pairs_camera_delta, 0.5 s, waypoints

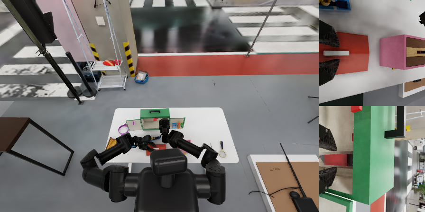R 42 133 1324, -1 -45 89, 100 -5 -1, 33. L -38 380 1259, 69 43 58, 2 79 -62, 25. Camera 1263, -2 -62 -79

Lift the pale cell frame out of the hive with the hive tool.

R: position x=+2 y=-2 z=+3 rotation rx=+0.0 ry=+0.3 rz=+0.1 grip=-1 | L: position x=-23 y=-13 z=-17 rotation rx=+0.0 ry=-0.1 rz=+0.2 grip=+1
